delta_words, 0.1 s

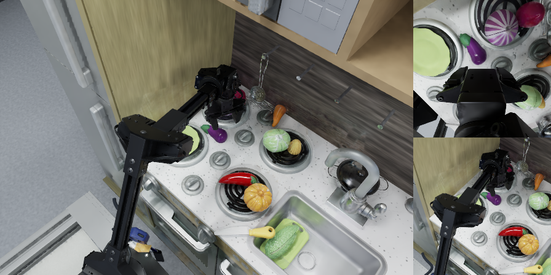R 51 645 508, 4 100 2, 93 -4 37, 46. Camera 724, 1 82 58, 100 -1 0

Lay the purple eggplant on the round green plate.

R left 2 down 17 tipnear 1 ccw 5 tipleft 1 close 1
